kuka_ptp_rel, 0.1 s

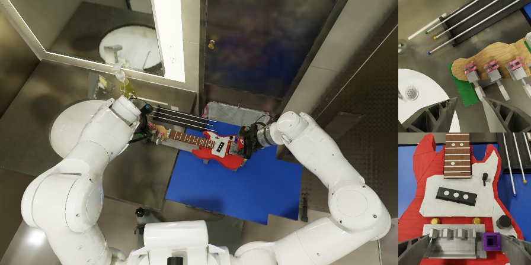R joints -124 42 103 -94 79 7 52, 453 -211 132, 17 54 -83, 95 -30 0, 58. L joints -64 -89 84 -96 -132 28 -24, 524 166 171, 37 -3 -93, -65 -72 -24, 28. Camera 40 -39 1083, 44 -2 -90, -2 -100 1

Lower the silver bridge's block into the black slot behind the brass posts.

R: PTP_REL {A1 -0.28, A2 0.00, A3 0.02, A4 -0.02, A5 -0.03, A6 -0.13, A7 -0.23}
R: GRIP(16.6)
L: GRIP(28.8)
